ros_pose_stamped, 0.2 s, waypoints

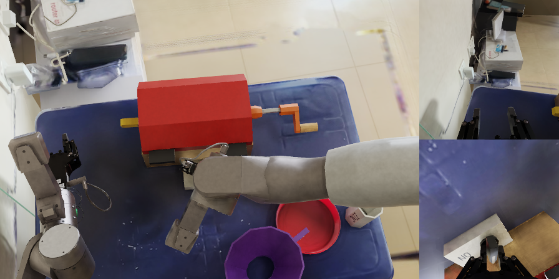R 449 -9 43, 37 8 -92, 49 83 27, 16. L 506 260 146, 89 16 -43, 18 -98 0, 41. Camera 153 12 988, 36 -5 -93, -14 -99 0
right_pose: {position: {x: 0.4494, y: -0.0089, z: 0.0426}, orientation: {x: 0.278, y: 0.941, z: 0.093, w: 0.172}}
right_gripper: {position: 0.0160}
left_pose: {position: {x: 0.5062, y: 0.2596, z: 0.1457}, orientation: {x: -0.842, y: -0.076, z: -0.532, w: 0.046}}
left_gripper: {position: 0.0413}

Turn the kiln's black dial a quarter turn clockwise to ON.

right_pose: {position: {x: 0.4485, y: -0.0089, z: 0.0427}, orientation: {x: 0.353, y: 0.916, z: 0.106, w: 0.158}}
right_gripper: {position: 0.0115}
left_pose: {position: {x: 0.5062, y: 0.2595, z: 0.1456}, orientation: {x: -0.842, y: -0.076, z: -0.532, w: 0.045}}
left_gripper: {position: 0.0422}
